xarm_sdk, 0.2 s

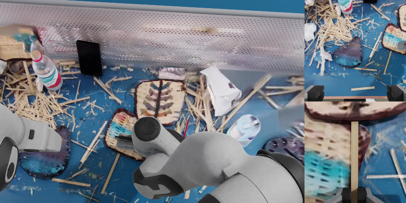R 392 -1 17, 0 0 -100, -13 -99 0, 8. L 327 302 304, 1 -1 -100, 0 -100 1, 78. Camera 144 -29 1252, 32 2 -95, 6 -100 0
right.set_servo_cartesian([392.1, -1.4, 16.6, 179.9, -0.2, -7.5])
right.set_gripper_position(84)
left.set_servo_cartesian([327.2, 302.5, 303.7, 179.6, -0.5, -0.2])
left.set_gripper_position(850)

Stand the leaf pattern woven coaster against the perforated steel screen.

right.set_servo_cartesian([393.9, -4.0, 84.0, 173.2, -1.2, 0.1])
right.set_gripper_position(0)
